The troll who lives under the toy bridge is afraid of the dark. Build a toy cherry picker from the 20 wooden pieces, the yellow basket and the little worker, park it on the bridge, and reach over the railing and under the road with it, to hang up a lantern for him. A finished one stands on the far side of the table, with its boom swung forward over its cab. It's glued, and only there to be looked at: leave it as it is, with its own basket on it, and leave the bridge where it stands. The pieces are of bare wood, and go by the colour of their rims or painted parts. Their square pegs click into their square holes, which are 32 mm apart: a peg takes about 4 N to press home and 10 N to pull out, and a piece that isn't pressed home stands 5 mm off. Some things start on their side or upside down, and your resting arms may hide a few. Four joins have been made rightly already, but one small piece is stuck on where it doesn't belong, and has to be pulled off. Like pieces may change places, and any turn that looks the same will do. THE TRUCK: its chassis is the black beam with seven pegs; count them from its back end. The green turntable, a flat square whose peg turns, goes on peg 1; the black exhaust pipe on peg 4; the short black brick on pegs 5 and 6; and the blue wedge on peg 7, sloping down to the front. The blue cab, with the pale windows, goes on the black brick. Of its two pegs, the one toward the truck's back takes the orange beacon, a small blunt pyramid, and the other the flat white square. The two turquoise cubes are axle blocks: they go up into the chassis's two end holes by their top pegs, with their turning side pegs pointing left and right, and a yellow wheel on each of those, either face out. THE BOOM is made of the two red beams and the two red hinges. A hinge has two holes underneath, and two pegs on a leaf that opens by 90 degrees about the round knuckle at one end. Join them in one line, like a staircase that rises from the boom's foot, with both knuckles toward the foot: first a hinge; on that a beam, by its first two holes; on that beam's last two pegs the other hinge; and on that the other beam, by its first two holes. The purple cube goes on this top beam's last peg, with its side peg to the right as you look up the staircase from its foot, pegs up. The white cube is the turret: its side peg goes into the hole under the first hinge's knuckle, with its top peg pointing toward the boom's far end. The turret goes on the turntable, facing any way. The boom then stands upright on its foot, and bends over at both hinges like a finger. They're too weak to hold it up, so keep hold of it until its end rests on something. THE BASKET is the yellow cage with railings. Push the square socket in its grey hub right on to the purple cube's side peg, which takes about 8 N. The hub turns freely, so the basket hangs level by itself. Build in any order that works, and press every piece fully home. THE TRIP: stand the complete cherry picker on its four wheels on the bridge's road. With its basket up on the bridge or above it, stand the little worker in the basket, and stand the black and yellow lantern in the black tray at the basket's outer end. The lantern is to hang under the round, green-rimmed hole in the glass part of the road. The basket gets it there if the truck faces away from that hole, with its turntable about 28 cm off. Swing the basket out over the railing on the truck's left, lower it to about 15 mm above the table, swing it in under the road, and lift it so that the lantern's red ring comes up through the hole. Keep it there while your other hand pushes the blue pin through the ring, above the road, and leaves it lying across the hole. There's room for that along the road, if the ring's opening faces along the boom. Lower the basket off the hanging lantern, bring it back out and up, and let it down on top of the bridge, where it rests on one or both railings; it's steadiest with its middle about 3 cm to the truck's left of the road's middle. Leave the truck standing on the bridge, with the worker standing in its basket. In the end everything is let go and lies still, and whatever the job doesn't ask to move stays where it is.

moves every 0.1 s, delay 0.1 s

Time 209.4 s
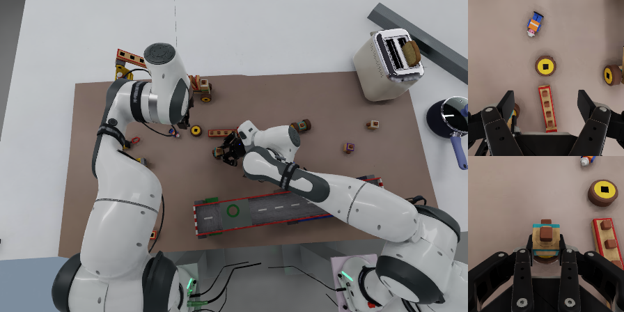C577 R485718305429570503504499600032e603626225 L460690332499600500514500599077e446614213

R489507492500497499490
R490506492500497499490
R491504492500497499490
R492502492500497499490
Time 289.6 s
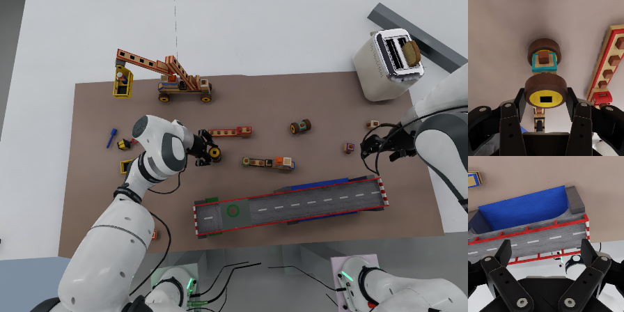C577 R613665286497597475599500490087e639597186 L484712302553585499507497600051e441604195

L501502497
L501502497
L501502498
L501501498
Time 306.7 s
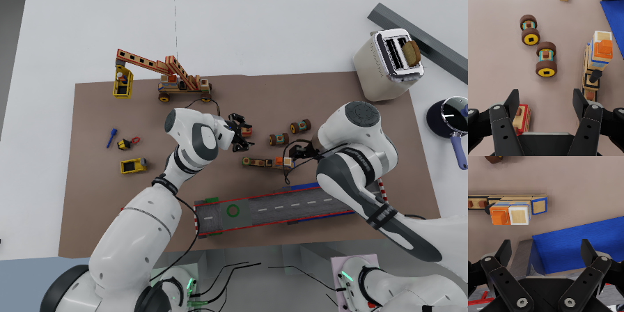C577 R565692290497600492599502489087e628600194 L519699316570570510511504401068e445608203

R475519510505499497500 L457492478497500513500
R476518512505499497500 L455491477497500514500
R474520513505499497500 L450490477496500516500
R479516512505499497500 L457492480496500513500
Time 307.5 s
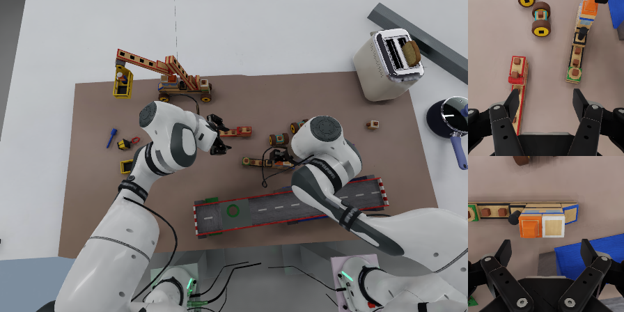C577 R552702291498600498599502489087e622602200 L496693310554584508510503401068e442602192

R496503510503499498500 L456490480497499513500
R497501510503499498500 L453491480497499514500
R498500509503499498500 L448490478497499516500
R498500509502499497500 L457491481497499514500
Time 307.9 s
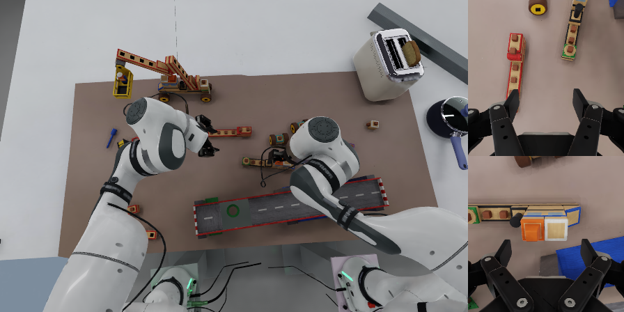C577 R551703291498600498599502489087e622603201 L485690307544589506510502401068e441601188

R498500509502499497500 L456490481497499514500
R498500507502499498500 L454490481497499515500
R498500505 L448489481497498516500
R499500503 L457490484498498513500
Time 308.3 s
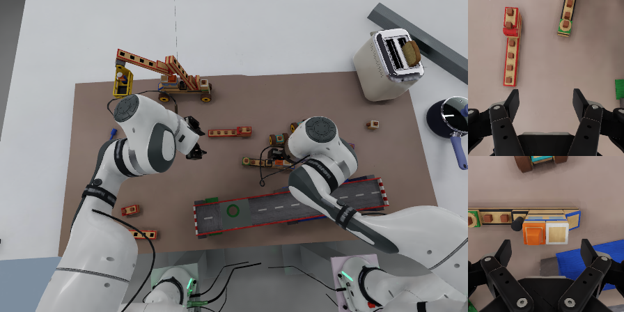C577 R551703293500600500599500489087e621603201 L473687304534594504510501400068e440600184

L456488484498498513500
L453487483498498514500
L448486482497498516500
R501499498 L457488484498498514500
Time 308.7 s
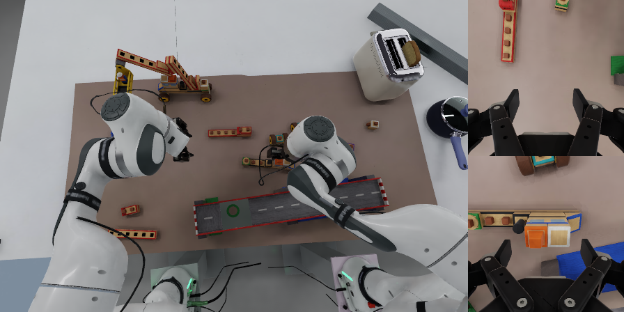C577 R550703294500600501599500490087e621604202 L462684301524597503510500401068e439599181

R501499498 L459487486498498513500
R501499498 L461488487498498512500
R501499498 L462489488498498512500
R502499498 L465490489498498511500
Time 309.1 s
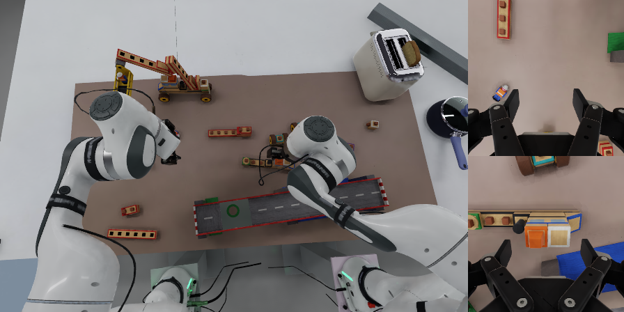C577 R550703294500600501599500490087e621604202 L452682298514599501510500401068e438599178

R502499498 L469490490499498510500
R502499498 L474492491499498509500
R501499499 L477492492499498508500
L479493492499498508500
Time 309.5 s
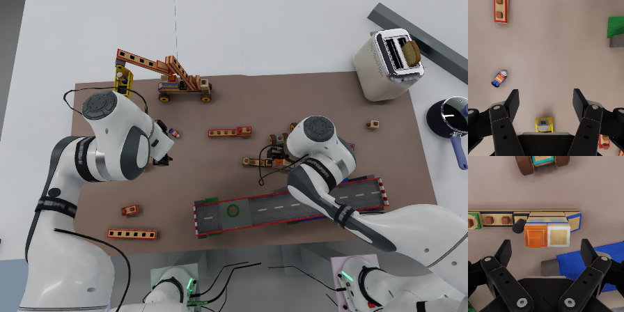C577 R550703294500600501599500490087e621604202 L446680296509600501510500401068e438598177

L479493492499498508500
L479493492499498508500
L479492492499498508500
L480492493499498507500
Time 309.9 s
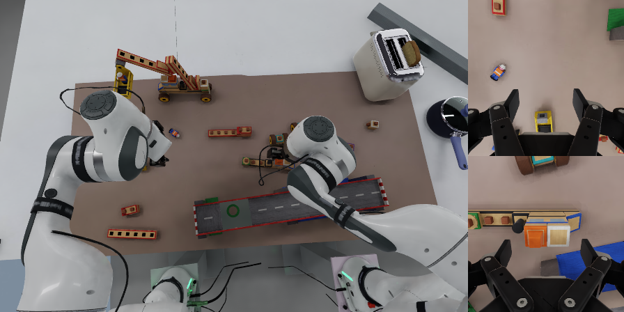C577 R550703294500600500599500490087e621604202 L443679295506600500510499401068e438598176

L483493494499498506500
L486494495500498505500
L487495495500499505500
L488496495500499505500
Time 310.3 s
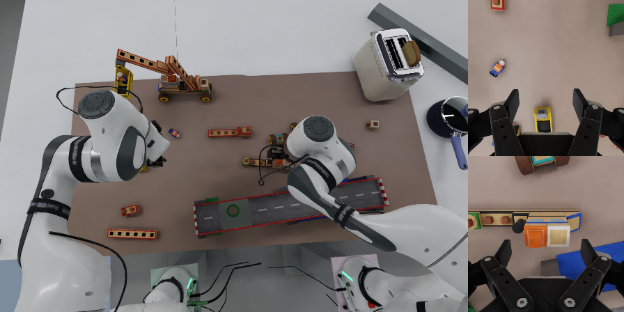C577 R550703294500600500599500490087e621604202 L441679295504600500511499401068e438598176

L488496495500499505500
L490496495500499504500
L494497496
L497499497
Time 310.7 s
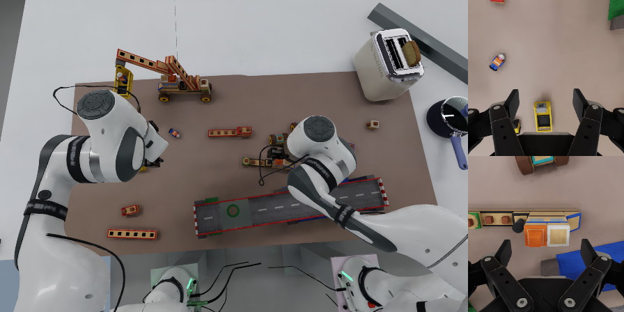C577 R550703294500600501599500490087e621603202 L439678294501600500511500401068e438598175

L500501498
L501502499
L501503499
L501502499
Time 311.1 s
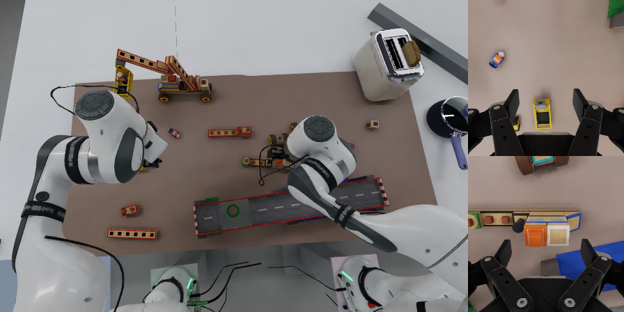C577 R550703294500600501599500490087e621603202 L438677294500600500512500401068e438598174

L501502500
hold
hold
hold
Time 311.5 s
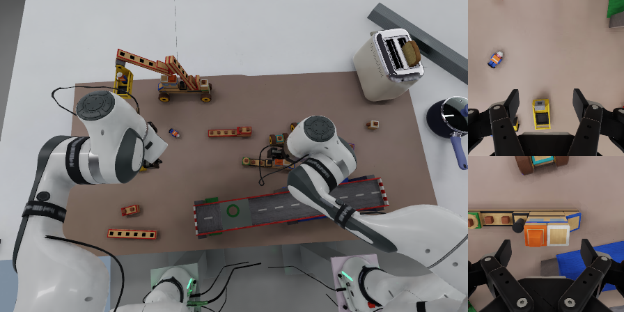C577 R550703294500600501599500490087e621603202 L438678294500600499512499401068e438598174

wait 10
R501506499
R501511499
R500519500
R499523502
R497524504
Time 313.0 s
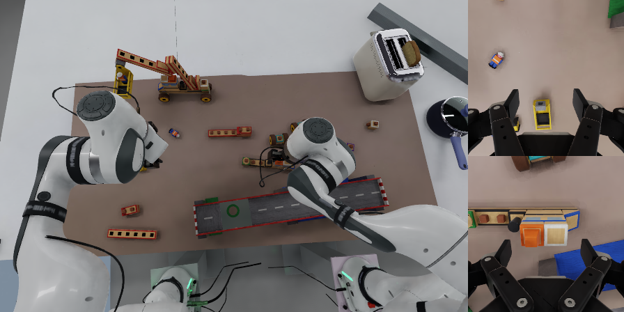C577 R551706292501600499599499490087e621604202 L438678294500600500511500401068e438598174

R496520505
R496518507
R495517507
R495516508
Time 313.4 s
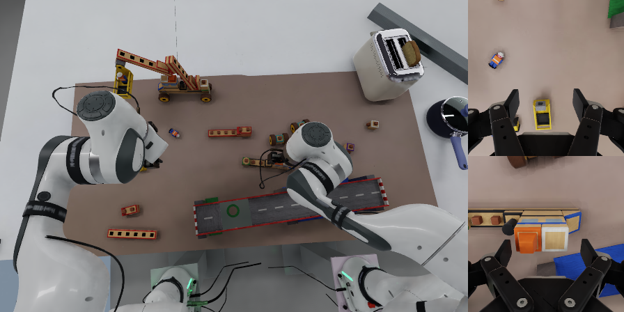C577 R552710292501600499599499490087e621604202 L438678294500600500511500401068e438598174

R495516508
R495516508
R495515508
R495514508
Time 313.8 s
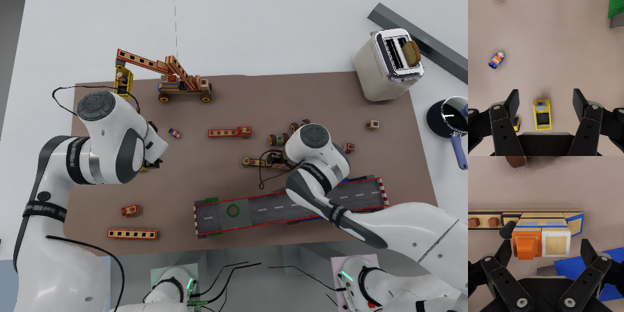C577 R552713292501600499599499490087e620604203 L438678294500600500511500401068e438598174

R496511508
R496509508
R496507508
R496506508
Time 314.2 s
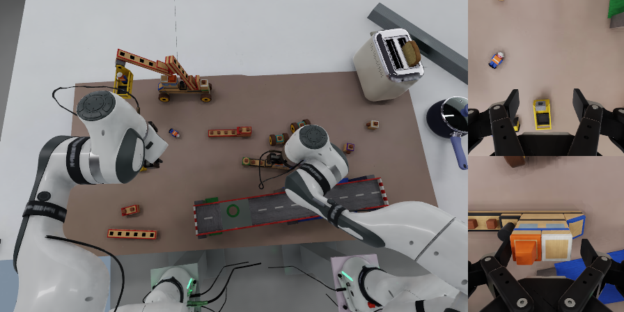C577 R552715291501600499599499490087e620605204 L438678294500600500511500401068e438598174

R496506508
R496506507
R497505505
R498502504
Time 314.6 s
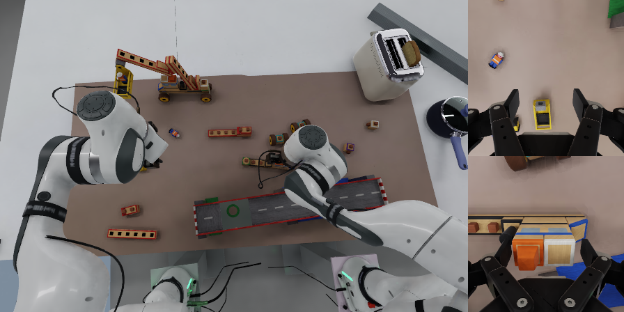C577 R551716293500600500599500490087e619605205 L438678294500600500511500401068e438598174

R498499503
R499497502
R499497502
R499498501
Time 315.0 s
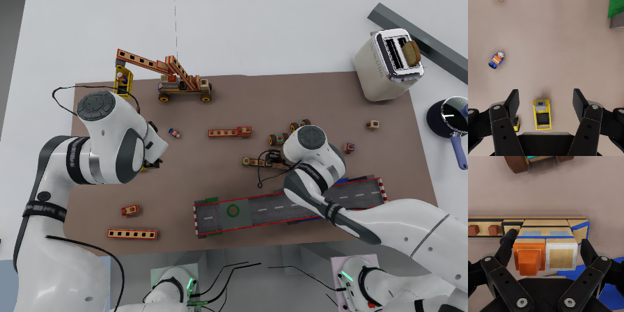C577 R551717293500600501599500490087e619605205 L438678294500600500511500401068e438598174

hold
hold
R501500499499500499460
R501500499499500499460
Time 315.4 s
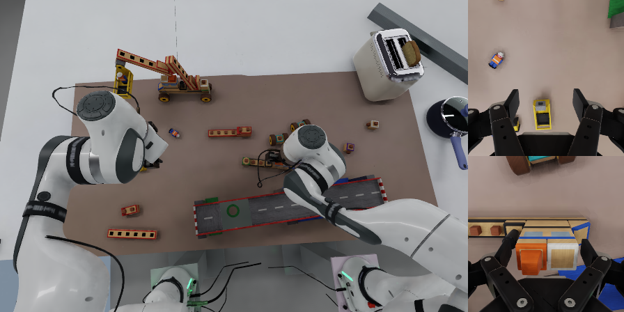C577 R550716294500600501599500490087e619605205 L438678294500600500511500401068e438598174

R501500499499500499460
R500500499499500500460
R500500500500500500460
R500501500500500500460
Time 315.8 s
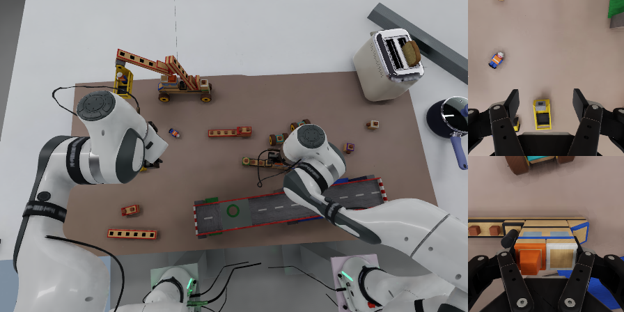C577 R550716294500600501599500490064e619605205 L438678294500600500511500401068e438598174

R500501500500500500460
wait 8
R500495500
R500489500
R500477503500503500490
R500466506500507500490
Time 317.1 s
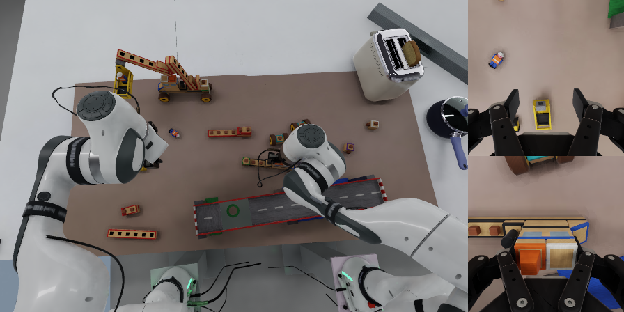C577 R551716294501600500599499489064e619605205 L438678294500600500511500401068e438598174

R499458514500513501490
R499455519501518501490
R500456522501522501490
R499458524500524501490
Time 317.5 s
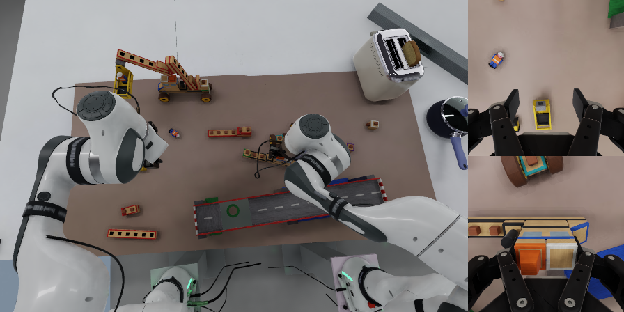C577 R551708297501600500598499479064e619605206 L438678294500600500511500401068e438598174

R498464526500525501490
R496470528500525501490
R495479529500525501490
R494486529500526501490
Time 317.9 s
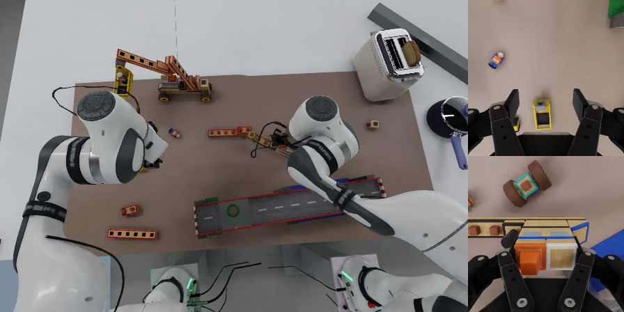C577 R552697305502600500587499451064e619607208 L438678294500600500511500401068e438598174

R494491529500526501490
R494493528500526502490
R493494528500525502490
R493493527500525502490
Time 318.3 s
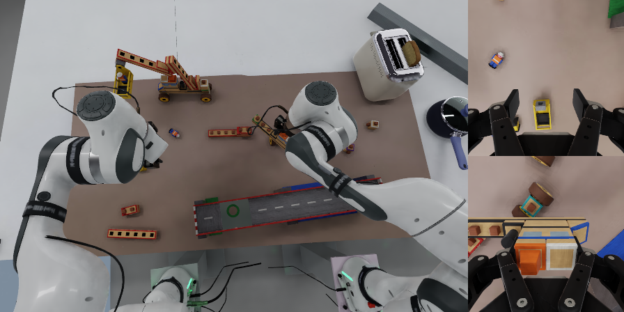C577 R552697313502600500573499431064e616610213 L438678294500600500511500401068e438598174

R492492526500525502490
R491492525500525502490
R489491525500525503490
R488492525500526503490
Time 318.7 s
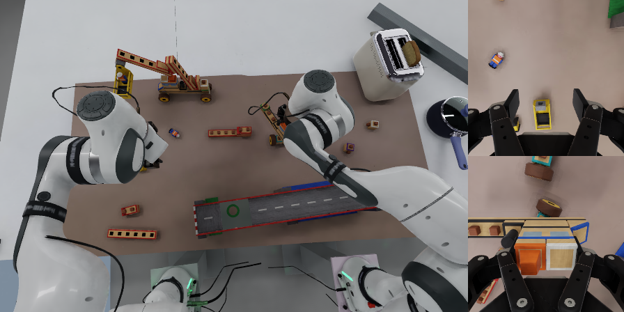C577 R553698322503600501548499413064e613615220 L438678294500600500511500401068e438598174

R487492525499525503490
R487492523499523503490
R486492517500517504490
R485495512500512504490
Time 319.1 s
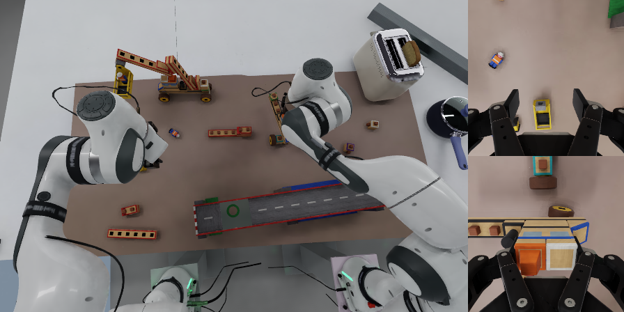C577 R554698330503600500524499403064e611621225 L438678294500600500511500401068e438598174

R486496507500508503490
R487496504500507503490
R487496502500506503490
R488496500500504503490
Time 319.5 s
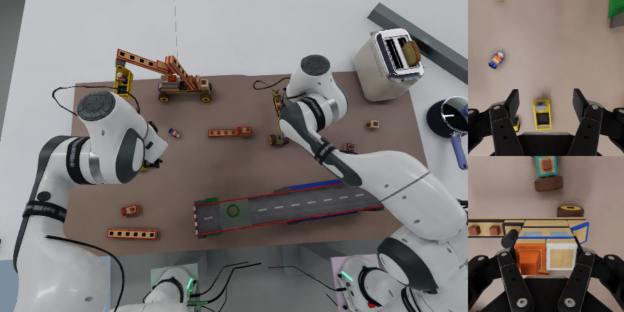C577 R553701333503600500514499401064e609625228 L438678294500600500511500401068e438598174

R488497499500502503490
R488497498500501503490
R487495498501500504490
R487492498501500504490
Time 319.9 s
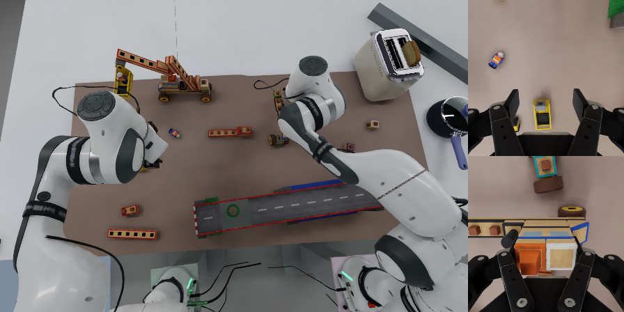C577 R554703334504600499511499401064e609626229 L438678294500600500511500401068e438598174

R487492498501500504490
R487492498501500504490
R487492498501500504490
R487492498501500504490
R489492498
R493493499
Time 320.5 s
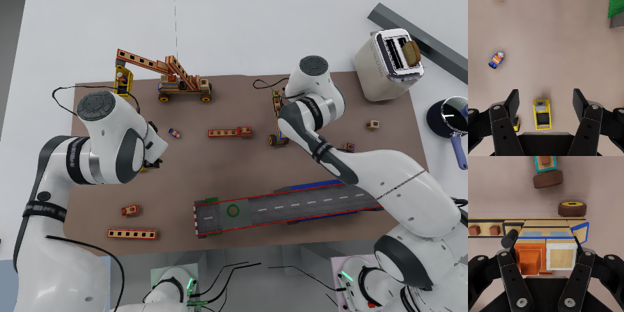C577 R552703334501600499510499400064e608626229 L438678294500600500511500401068e438598174

R497494499
R501496499
R502497499
R503498499
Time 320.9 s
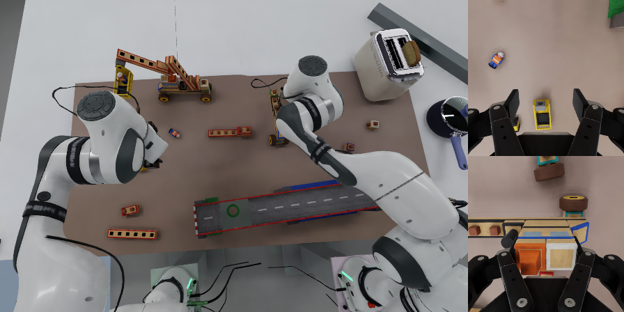C577 R550702334500600500510500400064e607626229 L438678294500600500511500401068e438598174

R502498498
R502499498
R502500498
R502501498
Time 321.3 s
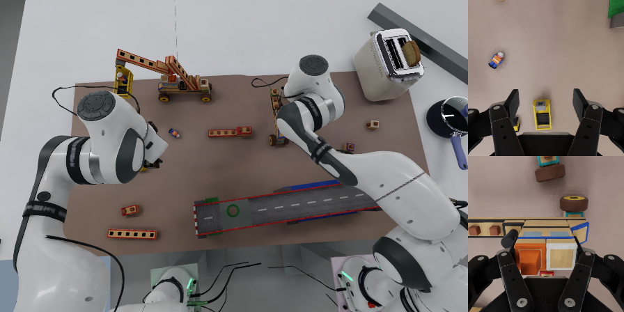C577 R550701334500600500510500401064e608626228 L438678294500600500511500401068e438598174

R502501498
R502501498
R502501498
R501501498
R501500498
hold
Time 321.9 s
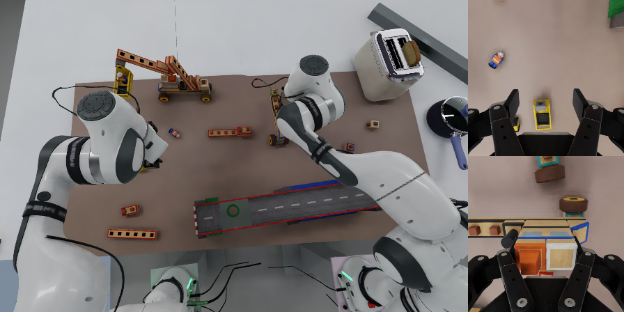C577 R550701334500600500511500401064e608626228 L438678294500600500511500401068e438598174

hold
hold
hold
hold
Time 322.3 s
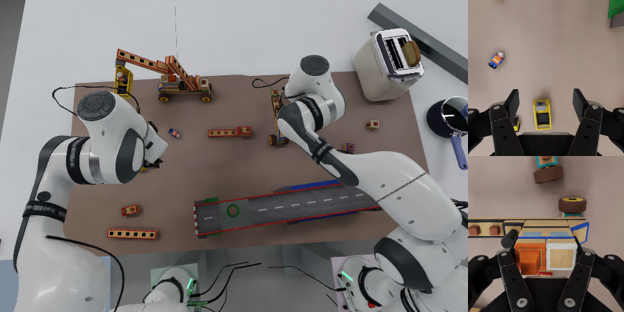C577 R550701333500600500511500401064e608625228 L438678294500600500511500401068e438598174

hold
R499502499
R500503499
R500503500
R500503500
R500502501
hold
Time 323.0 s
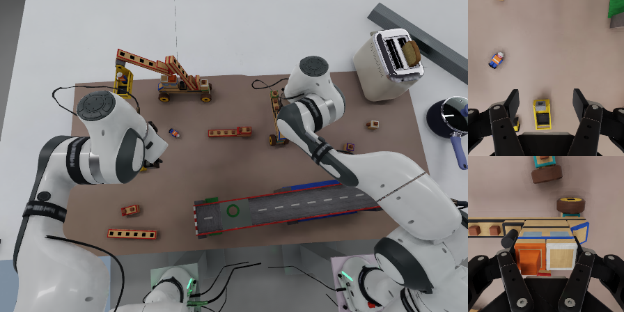C577 R551702333500600499511499401064e608625228 L438678294500600500511500401068e438598174

R499500502
R499500502
R499500502
hold
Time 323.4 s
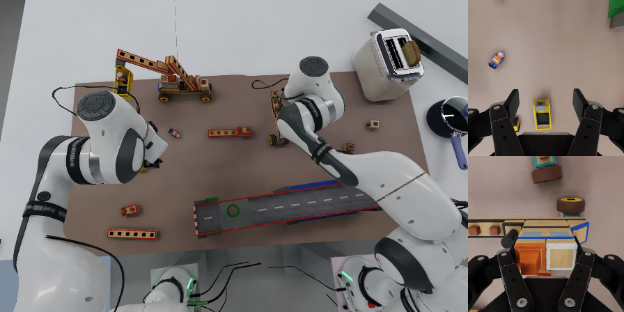C577 R550702333500600499511499401064e608625228 L438678294500600500511500401068e438598174

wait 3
R500501500
hold
R500502500
R501502500
R501502500
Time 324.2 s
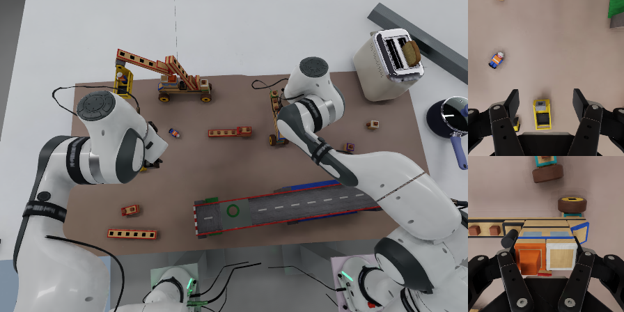C577 R550702333500600500511500401064e608625228 L438678294500600500511500401068e438598174

R500502500
hold
R500501500
R500501500
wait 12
R500500500
R500498500
R500497500
R500495500
R500495500
R500495500
R500495500
R500495500
R500496500
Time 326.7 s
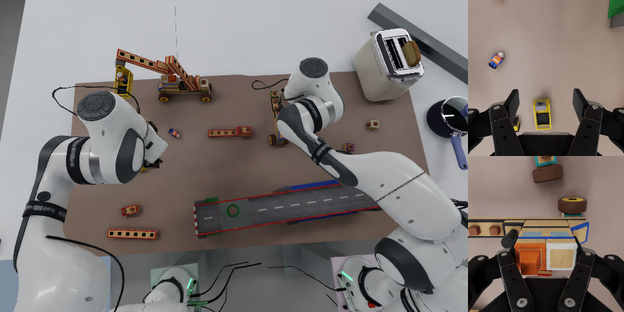C577 R550703333500600500511500401064e608625228 L438678294500600500511500401068e438598174

R500497500
R501498500
hold
hold
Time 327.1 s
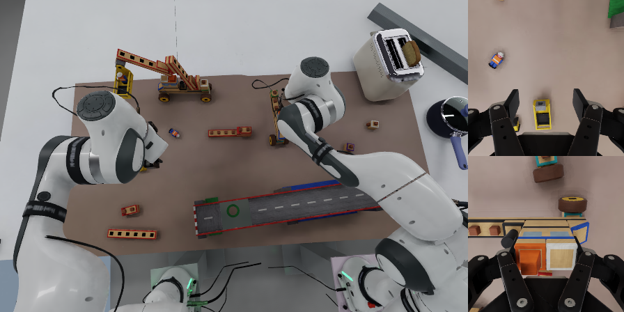C577 R550702333499600500511500401064e608625228 L438678294500600500511500401068e438598174

hold
hold
hold
hold
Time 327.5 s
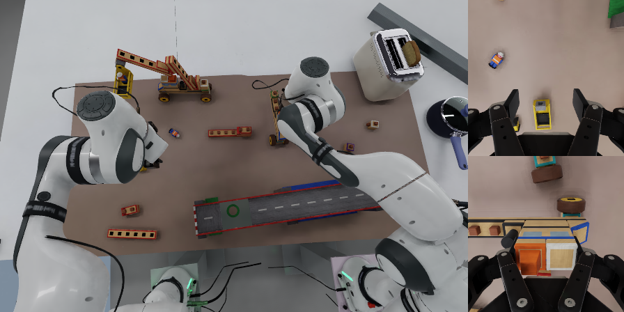C577 R550702333500600500511500401064e608625228 L438678294500600500511500401068e438598174

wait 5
R500502502
R500502502
R500502502
R500502502
R499502501
R499502501
R499502501
R499502501
hold
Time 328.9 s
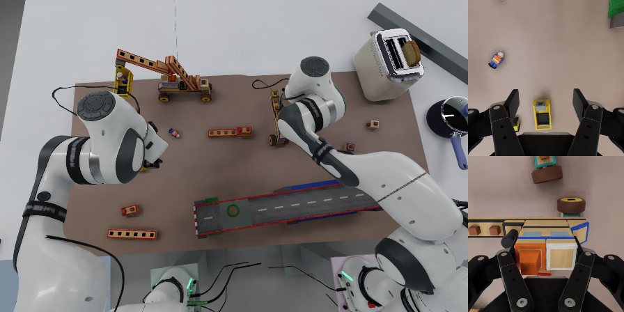C577 R551702333500600500511500401064e608625228 L438678294500600500511500401068e438598174

hold
R499500501
R499499501
R500500501
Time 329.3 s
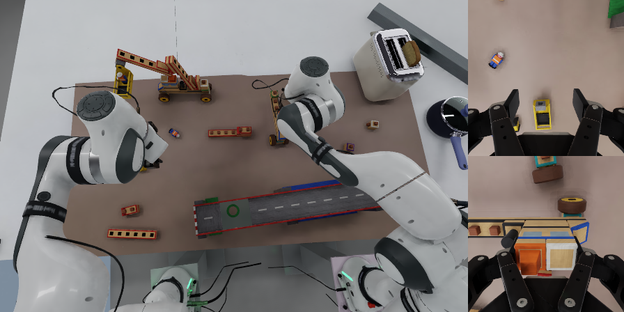C577 R550702333500600500511500401064e608625228 L438678294500600500511500401068e438598174

hold
R500502500
R500502500
R500502500
R500502501
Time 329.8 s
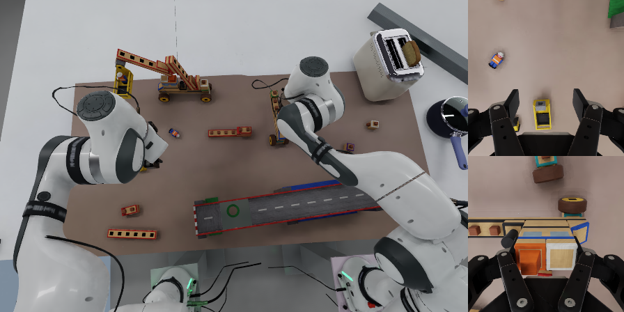C577 R550703333500600500511500401064e608625228 L438678294500600500511500401068e438598174

R500502501
R500502501
hold
hold
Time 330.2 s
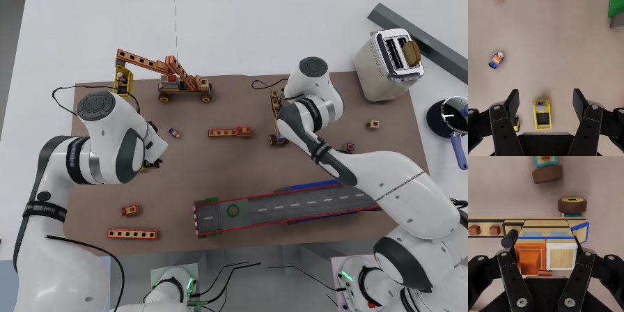C577 R550703333500600499511499401064e608626228 L438678294500600500511500401068e438598174

hold
hold
hold
hold
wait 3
